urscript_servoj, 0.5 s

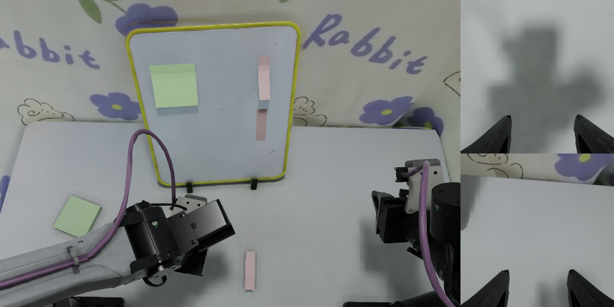R joints 15 33 30 -43 8 8, 211 -275 162, 69 5 -72, 8 -100 1, 43. L joints -63 84 50 -52 -3 -52, 119 95 80, 7 -4 -100, -18 -98 2, 48. Camera 53 7 728, 38 1 -92, 2 -100 0
servoj([0.2666, 0.5771, 0.5154, -0.7538, 0.1355, 0.1339]) # right
rq_move(132) # right
servoj([-1.0988, 1.4742, 0.8676, -0.9010, -0.0475, -0.9108]) # left
rq_move(119) # left

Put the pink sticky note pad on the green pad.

servoj([-0.1494, 0.6377, 0.5849, -0.9156, -0.1820, -0.2701]) # right
rq_move(130) # right
servoj([-1.2414, 1.7403, 1.1206, -0.9324, -0.0386, -1.1402]) # left
rq_move(135) # left
